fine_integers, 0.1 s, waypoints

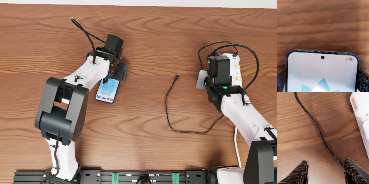R 378 -244 89, 60 -14 -79, -20 -98 3, 38. L 415 125 17, 26 -3 -96, -20 -98 -2, 76. Camera 29 37 898, 33 -2 -94, 1 -100 2
37846,-24443,8914,28763,-2697,9831,3785,41530,12476,1688,30897,-3123,4224,7639

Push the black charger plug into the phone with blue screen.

37194,-21790,8896,28249,-3975,10003,3816,42548,12735,4845,30550,-2572,5698,3525
